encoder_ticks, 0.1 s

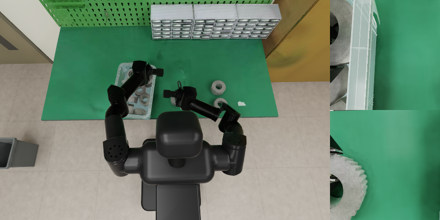R joints -38 -23 70 -92 17 64 62, 425 -61 32, 2 16 -99, 100 -10 0, 35. L joints -65 16 -87 -44 -6 23 -65, 593 166 80, 7 -1 -100, -99 9 -7, 30. Camera -34 40 1261, 32 0 -95, -3 -100 -1
1612,1789,2843,1000,2243,2772,2753,35,1304,2230,1057,1542,1985,2314,1303,30

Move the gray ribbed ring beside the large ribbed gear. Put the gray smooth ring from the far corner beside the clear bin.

1609,1787,2845,995,2244,2776,2754,16,1301,2233,1057,1539,1985,2313,1301,16
